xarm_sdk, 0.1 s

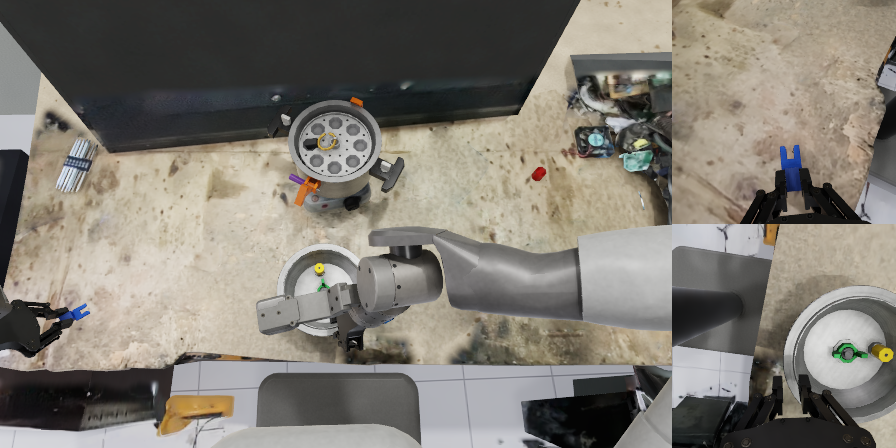R 248 -1 105, -6 26 -96, 98 19 -1, 16. L 270 445 64, 37 -61 -70, -85 -52 0, 14. Camera 146 0 849, 34 0 -94, 0 -100 0
right.set_servo_cartesian([248.5, -0.5, 104.8, -179.6, -15.2, 100.8])
right.set_gripper_position(182)
left.set_servo_cartesian([270.4, 444.7, 64.4, 179.8, -45.2, -58.3])
left.set_gripper_position(159)

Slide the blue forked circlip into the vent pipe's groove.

right.set_servo_cartesian([248.8, -0.5, 102.0, -179.6, -15.0, 101.0])
right.set_gripper_position(291)
left.set_servo_cartesian([270.4, 444.8, 64.3, 179.9, -45.2, -58.4])
left.set_gripper_position(0)
